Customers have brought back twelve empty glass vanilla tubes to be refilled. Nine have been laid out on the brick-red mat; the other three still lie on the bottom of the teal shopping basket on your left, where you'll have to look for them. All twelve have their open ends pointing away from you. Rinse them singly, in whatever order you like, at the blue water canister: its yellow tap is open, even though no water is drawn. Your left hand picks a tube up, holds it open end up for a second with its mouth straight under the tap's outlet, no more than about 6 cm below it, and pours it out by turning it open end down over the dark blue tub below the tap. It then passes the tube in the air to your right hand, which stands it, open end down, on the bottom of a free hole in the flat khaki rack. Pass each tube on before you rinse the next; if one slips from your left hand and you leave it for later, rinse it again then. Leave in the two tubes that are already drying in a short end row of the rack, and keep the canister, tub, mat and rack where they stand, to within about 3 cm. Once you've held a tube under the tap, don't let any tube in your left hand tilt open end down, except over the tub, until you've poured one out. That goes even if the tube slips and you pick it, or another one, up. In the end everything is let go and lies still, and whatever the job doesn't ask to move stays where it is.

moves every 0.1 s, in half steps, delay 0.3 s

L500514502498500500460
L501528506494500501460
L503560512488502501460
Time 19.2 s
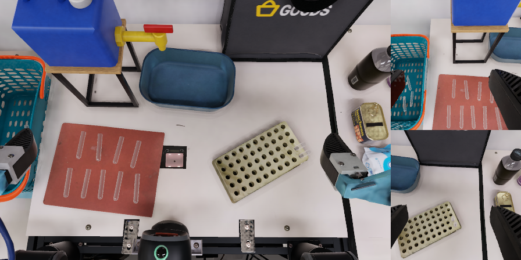C574 R563599276498568573600499504096 L422600278504566575600499495097

L504584522484502502468
L507614531476502502480
L508636537470504503492
L508648541464504503500
L508652541462504504500
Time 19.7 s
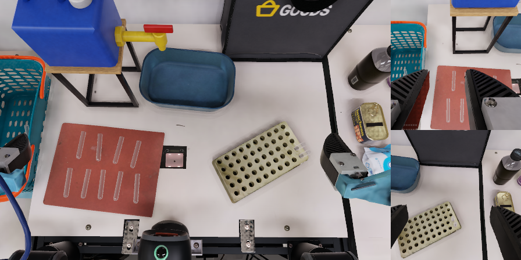C574 R563599276498568573600499504096 L423614279504575567600499494033

L508650541460504504500
L508648539460504504500
L508634539460504504500
L506622538460504504500
L503590534468504505500
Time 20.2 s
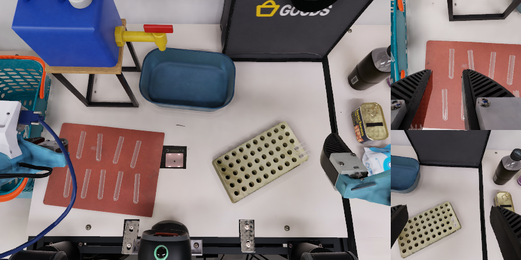C574 R563599276498568573600499504096 L424646285504592539600499493032

L501564534476502504500
L501534532486502503500
L498518526492502501500
L500508518
L499504512
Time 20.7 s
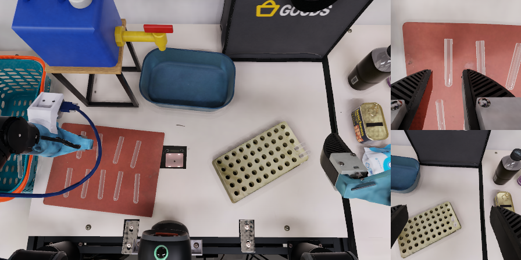C574 R563599276498568573600499504096 L425666289502599515600499492032

L501500508
L501500508
L501500508
L501500506
L501500506
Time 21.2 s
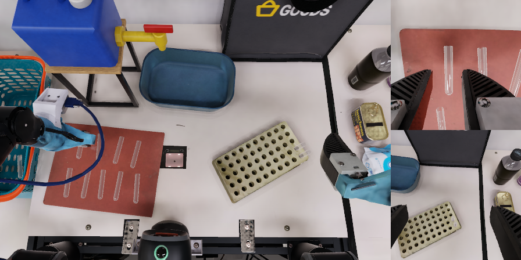C574 R563599276498568573600499504096 L425667290502599513600499491032

L501500506
L501500506
L501500506
L501500506
L501498506
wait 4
L500506500
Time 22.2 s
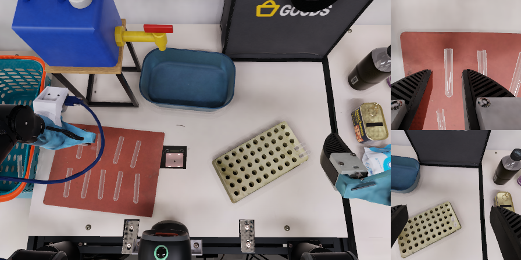C574 R563599276498568573600499504096 L425667291502599513600499491032

L500510502
L500522504502500500500
L501532506
L500538504
L500538502502498500500
L500528500
L500520500
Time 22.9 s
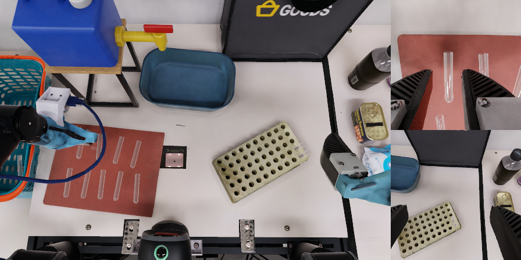C574 R563599276498568573600499504096 L425670292502599514600500490032

L500514498502500500468
L500512498502500500468
L502510496502500500482
L502508496500498500492
L500508496500498500492
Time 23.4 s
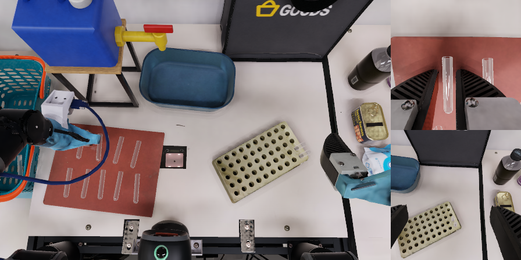C574 R563599276498568573600499504096 L425674292502599515600500490009

L500508496500498500492
L500500496
L500494498
L510474499510500503492
L522456502519500506492
L549432509540500502492
L568422514556500497492
L597418523572502475492
L617416531580504454492
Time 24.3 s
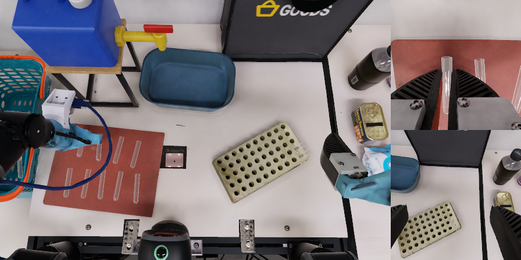C574 R563599276498568573600499504096 L428668293500597523599503489009

L636418535579512440492
L646420536576520435492
L642424533569522443492
L601438525551514461492
L593440529551510471492
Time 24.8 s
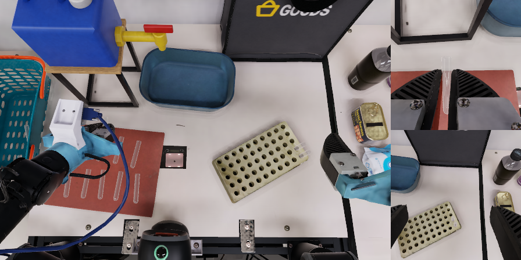C574 R563599276498568573600499504096 L451655298524572565597484482009

L585448548553500485492
L588448564560494492492
L561452589561478506492
L538450609561466512492
L518456609556460515492
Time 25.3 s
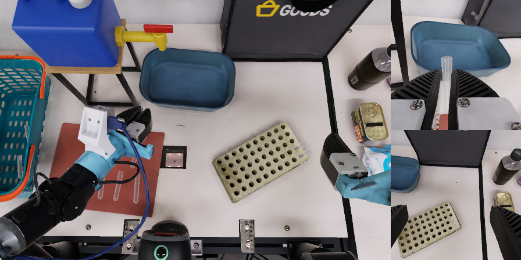C574 R563599276498568573600499504096 L474646306543538582590476464009

L507462600552460517492
L503468570540468514492
L499474548529476509492
L496480524518486504492
L495482511510492501492
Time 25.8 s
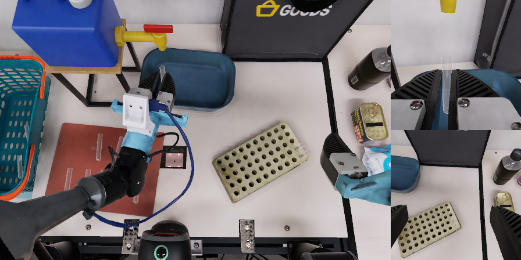C574 R563599276498568573600499504096 L481641327520511597598498480009

L496486502506496499492
L498486498506498497492
L498486498
L498486498
L498488498
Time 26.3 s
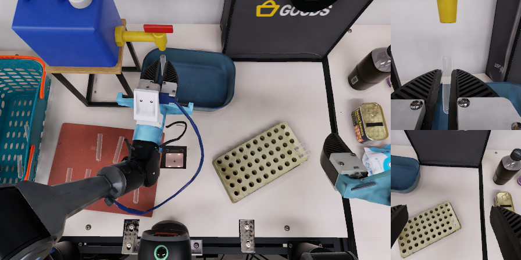C574 R563599276498568573600499504096 L481640330515506599599502485009

L498488498
L498488498
L500492498
L500494498
hold
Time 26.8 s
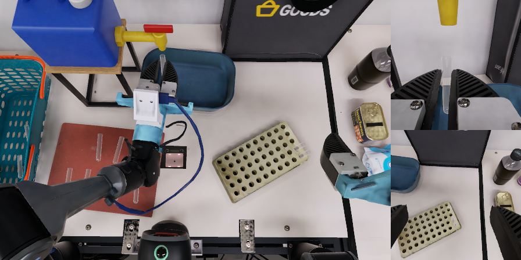C574 R563599276498568573600499504096 L480639330514504599599502485009

hold
hold
R496500500500498500460
R494500501500496500460
R486502501502494502460
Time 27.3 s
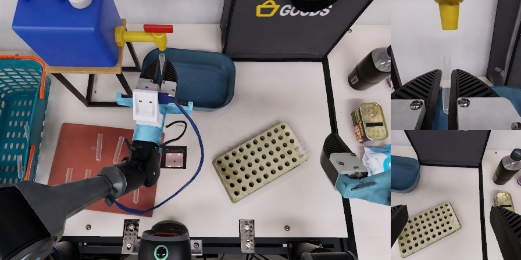C574 R563599276498568573600499504096 L480638330514503599599502486009

R478502502502490502466
R468504503504484502478
R461502508506482503491
R455500508506480503500
R453500509506478503500
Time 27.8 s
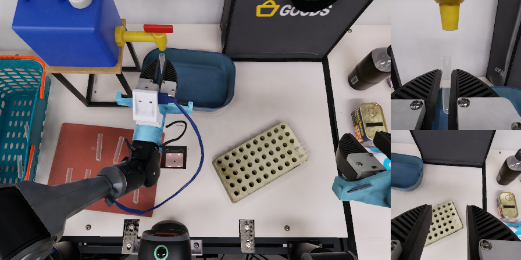C574 R561600275494568573600499509031 L480638330514503599599501486009

R453498509507480505500
R453500509507480505500
R451500509507478505500 L506500499498500496492
R451502509505480506500 L510500499497500492492
R449502509504480504500 L530500497491502469492
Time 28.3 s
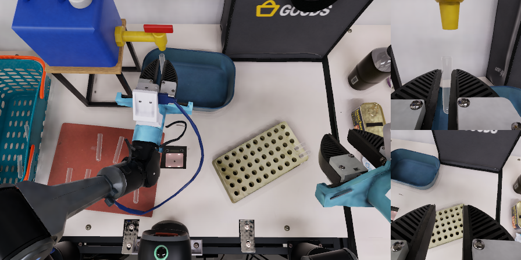C574 R552601276482566573597501523030 L480639330514503599599501486009

R449502509504480504500 L546502496485504447492
R451504513502482504500 L566502496476506412492
R453506512502484504500 L578506493466506391492
R451506513500482504500 L574504493458502373492
R451506511500482504500 L566500494455500368492
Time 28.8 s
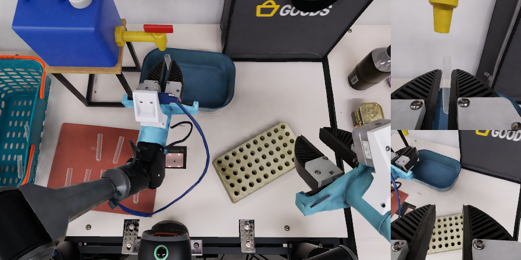C574 R542602277470564570593504536030 L487637329518504598596476484009

R449504511500482504500 L550496497453494364492
R449504511500482504500 L536490501453490364492
R449504511500484502500 L520484504451486364492
R449506509500484502500 L509476507451484364492
R449506509500486504500 L499472508453480364492
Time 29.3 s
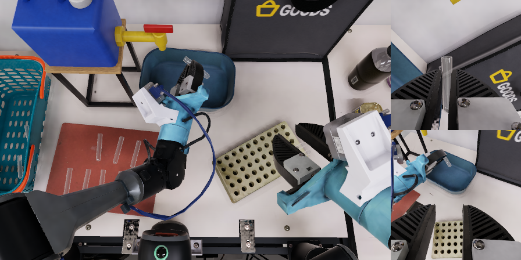C574 R533603278460564566588506547030 L499637328522513597538407504009

R451504511500486504500 L493472511453478364492
R451504511500488504500 L487474513453476366492
R449504511500488504500 L489474513453474366492
R449502509500488504500 L491476511459478383492
R449502511501488506500 L495478509464480399492
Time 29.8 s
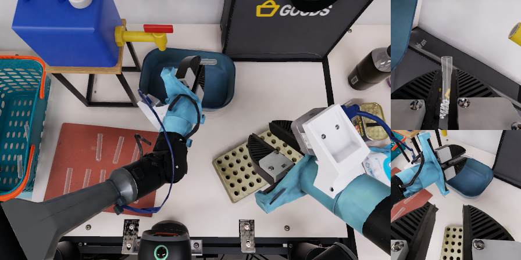C574 R523605279453564561583508556030 L500632328523522595446422531009

R449500511501488506500 L497482506473488430492
R449498511501488506500 L501486506482492454492
R449500511500490504500 L501488488492504483492
R451500511502490504500 L499490472500514500492
R457498512505492506500 L494490432508530519492
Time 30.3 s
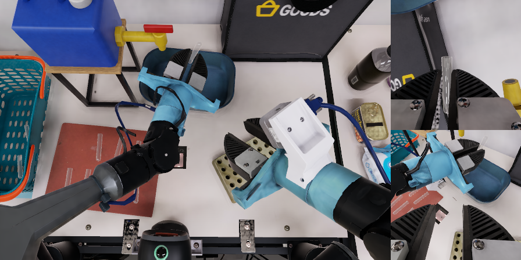C574 R514608280447565555578511562030 L498629330524527593408477531009

R461502516505494506500 L493492402513546533492
R465508517 L494492372522558542492
R469516517 L502490351529568548492
R477520514 L509490357530566543492
R481520514 L510492370528560538492
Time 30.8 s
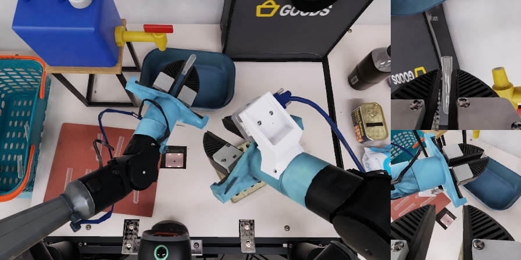C574 R506609282443564552574513566030 L494627316539526589419464546009

R487514511 L511496405523544528492
R489508509 L508498433516530521492
R491504507 L507502463509516513492
R492502505 L504502482505508508492
R494502505 L503502492503506506492
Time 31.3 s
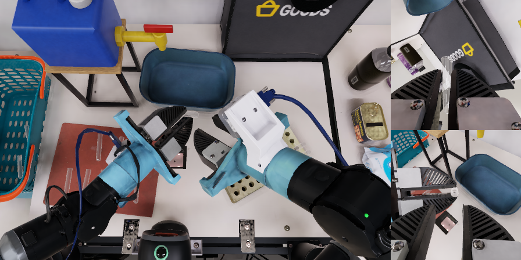C574 R504613284443564552574513566030 L495625292563523574450439562009

R494502505 L502502496
R496502504
R496500504
R496500504
R496500504
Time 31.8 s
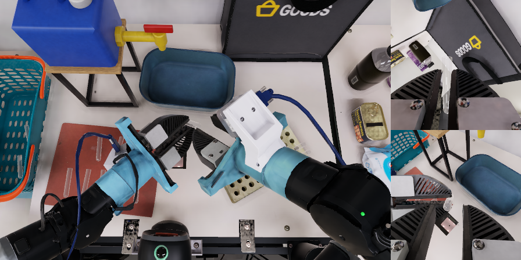C574 R503613284443564552574513566030 L496625290566523572454437562009

R496500504
R496500504
R496500502
hold
hold
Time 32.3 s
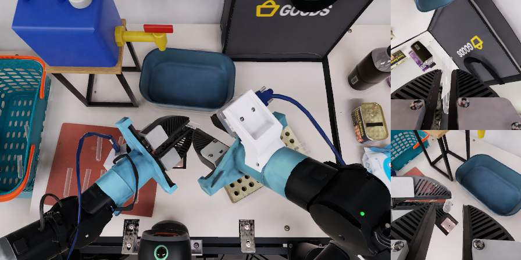C574 R503613284443563552574513566030 L496625290566524571455437563009

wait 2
R496506502
R492510503
R487518507
R483526510
R481530514
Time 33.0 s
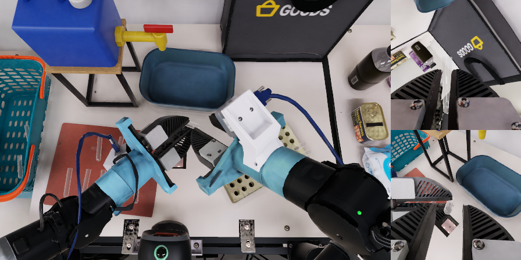C574 R502613284442563552574513566030 L496625290566524571455437563009

R481530514
R485522513
R489514511
R495506507
hold
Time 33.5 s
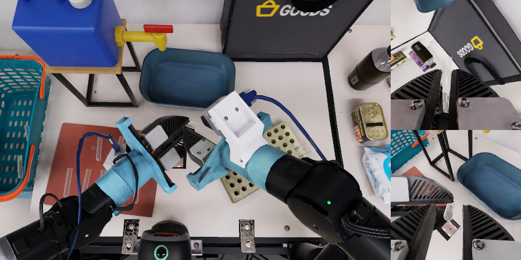C574 R498620286443564552574513566030 L496625290566524571455437563009

R500500500500500500469
R500500500500500500469
R500500500500500500483
R500500500500500500491
R502500500500500500491
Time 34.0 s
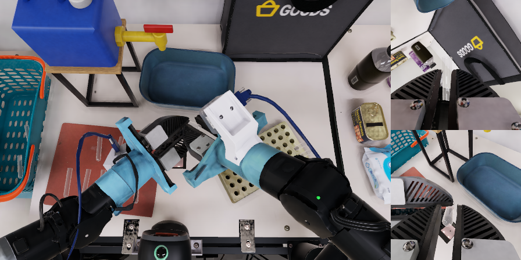C574 R498620287442563552574513566009 L496626290566524571455437563009

R502498500500500500491
R502500500
R502500502
R502498502
R502500500
R500500500 L500498500500500500524
L500500500500500500524
L500500500500500500518
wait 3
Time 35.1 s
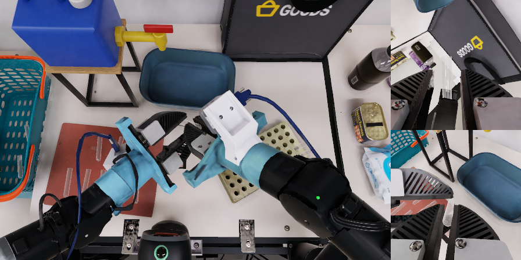C574 R498620287442563552574513566009 L496625290566524571455436563031

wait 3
R510496503500502498491 L493500495
R520492504 L485498489500500504500
R549498509490514497491 L464510483506502518500
R576502515479526494491 L446528479509506533500
R609518522463550491491 L422554483518512559500
R629530526453568488491 L409570489524518580500
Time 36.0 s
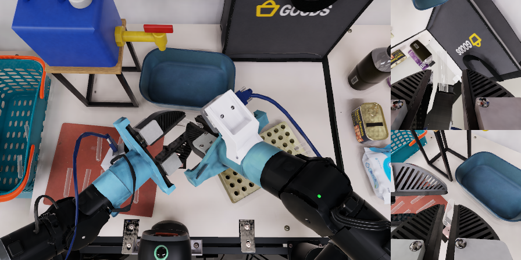C574 R500621288445565552575513564009 L494623289566523571457434561032

R648548530446590483491 L399582494525526598500
R656564531443602475491 L395590498522530608500
R645580526443606475491 L394594500515538615500
R634590517448602477491 L394588502509544616500
R601592506456584484491 L396582502497556613500
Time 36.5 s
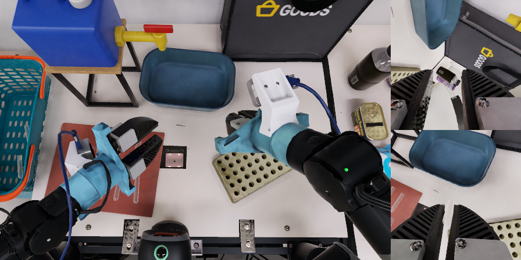C574 R525628294476585548597517518009 L475634288557545569504415552032

R574592499465566489491 L396586502484560612500
R546574498478542496491 L394590500468570607500
R530560497486524499491 L391592496454574605500
R518540498492512499491 L399584497444572586500
R510526499498506500491 L411578498440564570500
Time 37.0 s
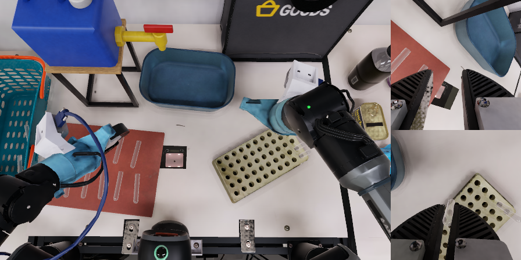C574 R544647296507597524592503461009 L453650289530581551579449535032

R504512498 L436566500446546545500
R504506498 L456556500452532529500
R504502498 L476540500467516513500
R504502496 L488528497476508506500
R504502496 L495518494486502501500
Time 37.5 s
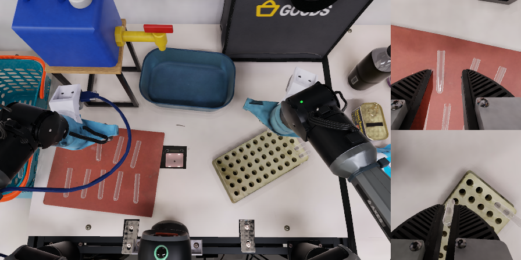C574 R545652297508597522591502459009 L438663291502599511600498505032

R506502495 L497512492490500501500
R506502495 L499508490492498501500
R506502495 L499508490492498501500
R504500496 L501508490494498499500
R504500496 L501508490494498499500
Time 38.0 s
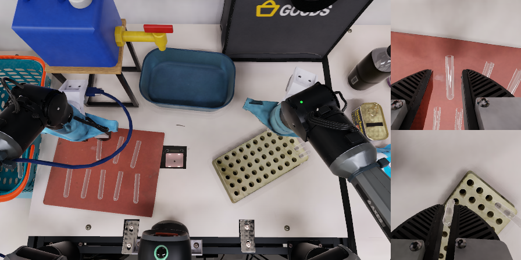C574 R545653297508597522591502458009 L436665293500600505600500502032

R504500496 L501508490494498501500
R504500496 L501510490494498501500
R504500496 L501510490494498501500
R504500498 L501508490494498499500
R504500498 L501508488494498499500
L501510488494500501500
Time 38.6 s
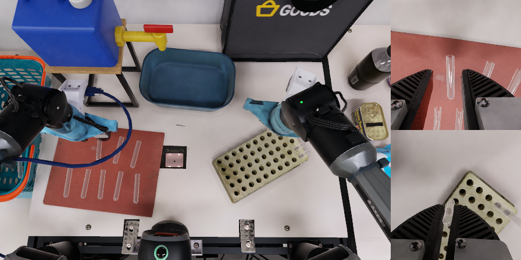C574 R545653297508597522591502458009 L436665293500600504600500502032

L501508490494500501500
L501510488492498501500
R502506496496502498491 L503514488492498499500
R502512496494502499491 L503520488494498499500
R502522496490500497491 L505534487
R502528496489500495491 L504546484494500501500
R502526496489500495491 L505552485494500501500
R500522496492500497491 L505550487
R500522500 L505540487
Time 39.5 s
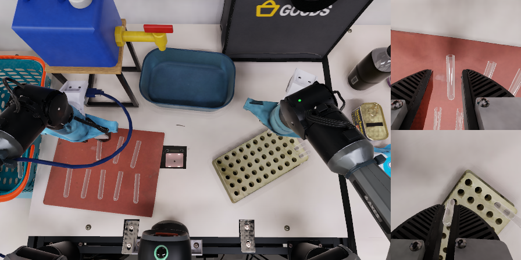C574 R546655296509598518590500457009 L436668292499600504600500502032

R498522502498500500491 L505532489
R500526500502502500491 L505524489496498498468
R498530502 L503522490496498498468
R498522504 L503518488494498501482
R498512504 L503516488494498501492
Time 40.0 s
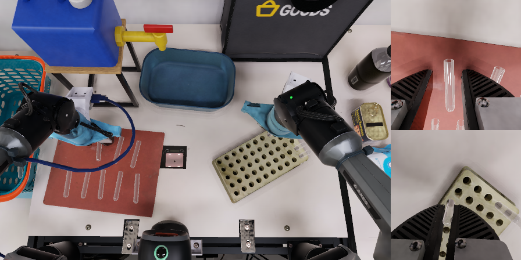C574 R546660296510598515590497456009 L436673292500600504600500501018

R498506504 L503516488494498501492
R498504504 L503516488494498499492
R500504504 L503506492494498501492
R500504504 L502494498
R498506504 L512472501506500503492
R498506504 L524454504519500506492
R498504504 L551432507542500500492
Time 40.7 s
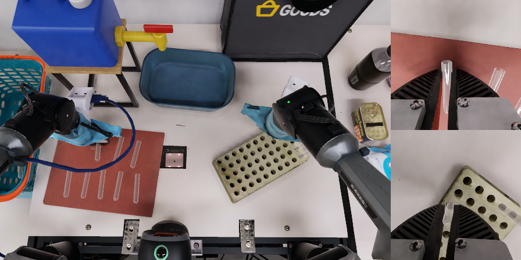C574 R546662295510598515589498455009 L436673292500600504600500501009

R498504504 L570420513562500492492
R498506502 L588420522573504467492
R498504504 L601424531577508446492
R500504504 L608430534579518438492
R500506504 L612434534578522436492
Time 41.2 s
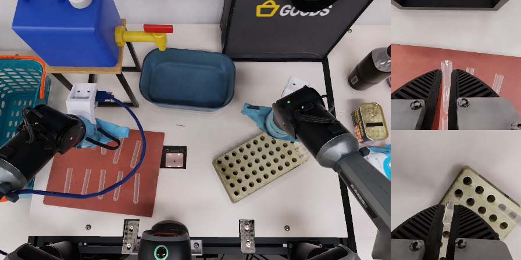C574 R546662296510598515589498455009 L446659295503594535600498498009

R498504504 L611436532577524446492
R498504502 L609434532576520459492
R498506502 L589434550577508481492
R498506504 L569446566574492497492
R500504504 L543460590567476512492
